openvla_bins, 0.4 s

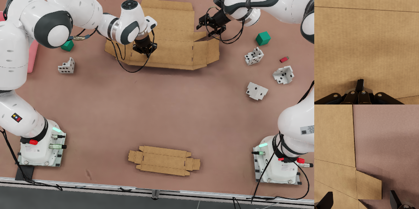R 247 -393 1401, -59 34 73, 80 30 52, 89. L -48 -262 1363, 19 41 89, 98 0 -21, 0. Camera 1166, 2 -39 -92

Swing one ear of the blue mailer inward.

128 128 128 128 128 128 255 128 128 128 128 128 128 0
